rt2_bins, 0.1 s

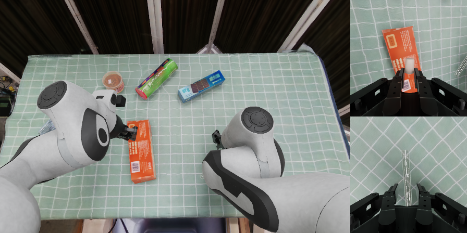R 400 -187 84, 0 -2 -100, -68 -73 1, 34. L 424 147 151, 2 -28 -96, -7 -96 28, 18. Camera 233 2 844, 36 -1 -93, 2 -100 2

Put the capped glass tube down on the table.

0 128 128 127 128 127 129 153 128 128 128 128 128 128 255
